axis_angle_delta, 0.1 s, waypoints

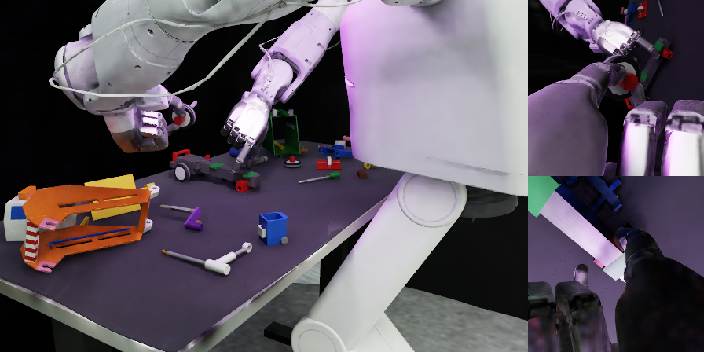R 453 12 56, 34 -1 -94, -1 -100 1, 45, tips -43 -67 202, -40 -121 200, -18 -75 99, 1 -78 91, 19 -87 80. L 390 281 207, -25 -95 -19, 52 3 -85, 14, tips -40 84 193, -39 106 194, -17 75 101, 3 76 93, 21 82 84. Camera -227 922 338, 54 -80 -26, -83 -56 0

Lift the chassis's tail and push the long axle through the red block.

right position: 0.1 -0.1 -0.4; rotation: 0.03 0.92 -0.38 0.8; gripper: 4.8; thumb: 0.0 -0.1 0.0; index: 0.0 0.1 0.0
left position: 0.0 0.0 -0.1; rotation: -0.16 0.69 -0.70 0.1; gripper: 0.0; thumb: 0.0 0.0 0.0; index: 0.0 0.0 0.0
